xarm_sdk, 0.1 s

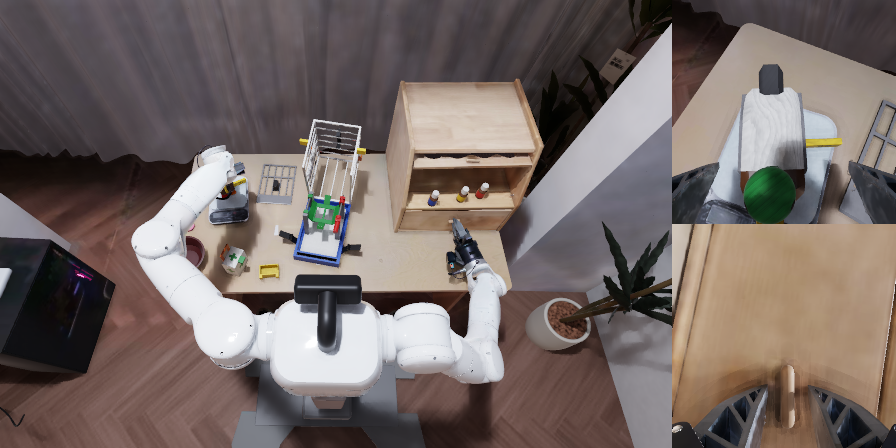R 479 -442 89, 96 28 -4, -1 18 98, 27. L 613 374 156, 45 21 -87, 44 -90 1, 85. Camera -173 -10 1274, 48 -1 -88, 1 -100 1
right.set_servo_cartesian([479.4, -441.9, 89.3, 92.4, 10.0, 106.8])
right.set_gripper_position(265)
left.set_servo_cartesian([612.9, 374.3, 155.8, 179.2, -29.7, 26.6])
left.set_gripper_position(841)

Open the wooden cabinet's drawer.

right.set_servo_cartesian([479.4, -442.0, 89.2, 92.4, 10.0, 106.8])
right.set_gripper_position(266)
left.set_servo_cartesian([618.9, 386.7, 150.9, 179.8, -29.9, 27.8])
left.set_gripper_position(845)
